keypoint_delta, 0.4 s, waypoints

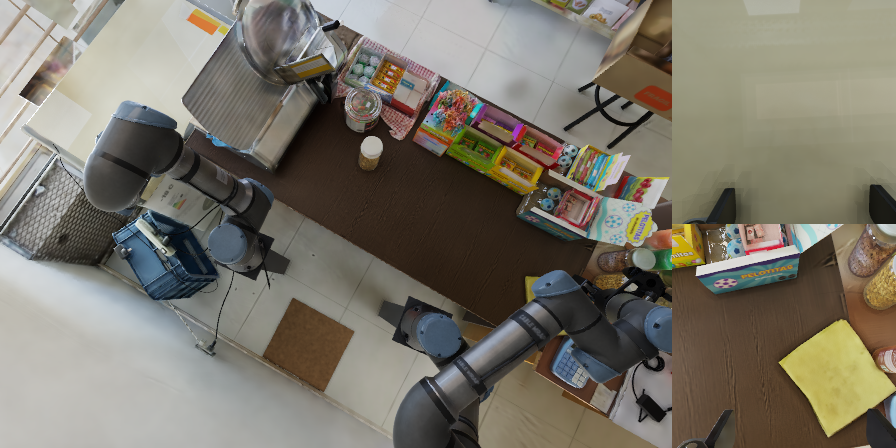R 654 998 -17, 17 96 20, 77 0 -64, 87. L -718 1378 449, -12 99 7, 53 0 85, 88. Camera 1330, 0 99 16, 100 0 0

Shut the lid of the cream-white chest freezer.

R500500500496500503503500498 L501502499500501501500501501
